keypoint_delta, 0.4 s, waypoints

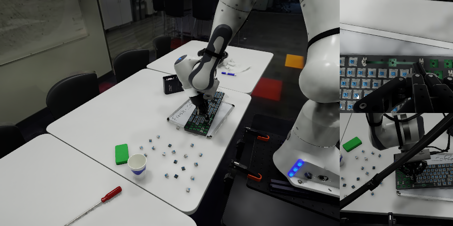R 182 626 780, 43 90 -7, -40 12 -91, 2. Camera 689, -1 60 80, 100 2 0

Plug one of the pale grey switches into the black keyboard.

R500507501496501495500500503
